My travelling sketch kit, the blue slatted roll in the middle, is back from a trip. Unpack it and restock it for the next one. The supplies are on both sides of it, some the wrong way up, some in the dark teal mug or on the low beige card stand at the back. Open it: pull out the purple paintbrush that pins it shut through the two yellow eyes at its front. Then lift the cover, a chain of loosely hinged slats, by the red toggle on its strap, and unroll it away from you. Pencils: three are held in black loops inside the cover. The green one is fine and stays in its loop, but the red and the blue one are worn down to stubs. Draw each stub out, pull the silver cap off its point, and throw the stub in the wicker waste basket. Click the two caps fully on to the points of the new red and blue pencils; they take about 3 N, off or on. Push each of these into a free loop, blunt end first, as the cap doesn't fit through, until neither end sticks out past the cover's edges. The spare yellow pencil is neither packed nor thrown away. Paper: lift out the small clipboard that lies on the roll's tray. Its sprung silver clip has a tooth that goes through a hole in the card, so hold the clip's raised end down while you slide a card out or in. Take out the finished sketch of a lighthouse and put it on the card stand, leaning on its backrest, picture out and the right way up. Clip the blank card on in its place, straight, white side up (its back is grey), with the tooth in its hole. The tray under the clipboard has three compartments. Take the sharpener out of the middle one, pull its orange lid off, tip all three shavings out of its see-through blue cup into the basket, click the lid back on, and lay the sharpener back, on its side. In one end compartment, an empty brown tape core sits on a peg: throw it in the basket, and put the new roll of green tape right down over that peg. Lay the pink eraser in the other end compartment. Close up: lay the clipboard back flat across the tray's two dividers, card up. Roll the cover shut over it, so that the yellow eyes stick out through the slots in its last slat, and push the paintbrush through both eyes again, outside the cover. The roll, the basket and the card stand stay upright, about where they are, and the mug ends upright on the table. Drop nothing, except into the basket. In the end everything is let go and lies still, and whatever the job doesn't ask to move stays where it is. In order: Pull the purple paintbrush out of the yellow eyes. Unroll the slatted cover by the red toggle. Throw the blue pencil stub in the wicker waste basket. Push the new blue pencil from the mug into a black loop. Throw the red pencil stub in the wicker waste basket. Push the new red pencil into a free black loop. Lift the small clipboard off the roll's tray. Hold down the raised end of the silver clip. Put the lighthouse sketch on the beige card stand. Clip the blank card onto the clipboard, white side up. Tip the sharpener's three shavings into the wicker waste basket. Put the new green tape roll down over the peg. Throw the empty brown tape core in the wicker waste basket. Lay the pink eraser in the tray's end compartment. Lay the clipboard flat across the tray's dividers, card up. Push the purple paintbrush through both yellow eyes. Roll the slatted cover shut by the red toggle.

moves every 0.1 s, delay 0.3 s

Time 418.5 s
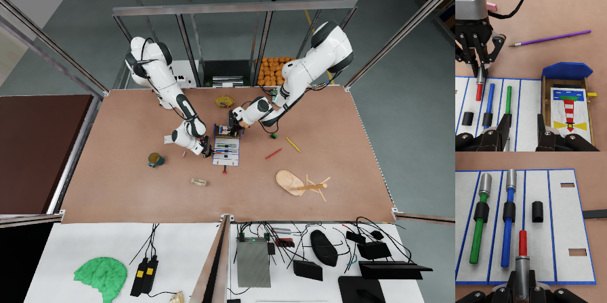C570 R464752341555583499496502400017e396617422 L496719365449586504505498600034e618610416

R477474532501496505490 L501499499
R482478525501498504490
R482475526501498504490
R480474527501498505490
